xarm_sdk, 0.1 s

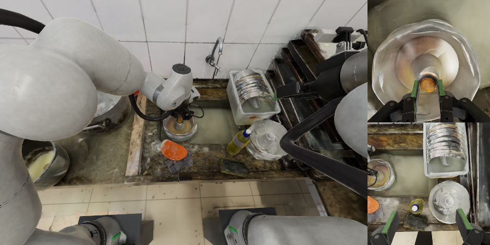R 351 -337 541, 49 1 -87, 2 -100 0, 91. L 512 -30 163, 0 -1 -100, -31 -95 1, 33. Camera 73 1 864, 51 -6 -86, -4 -100 5
right.set_servo_cartesian([350.8, -337.0, 541.4, -180.0, -29.5, 0.9])
right.set_gripper_position(850)
left.set_servo_cartesian([512.1, -30.3, 163.2, 179.5, 0.1, -18.3])
left.set_gripper_position(309)

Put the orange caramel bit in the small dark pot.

left.set_servo_cartesian([512.2, -30.3, 162.8, 179.6, 0.1, -18.3])
left.set_gripper_position(249)
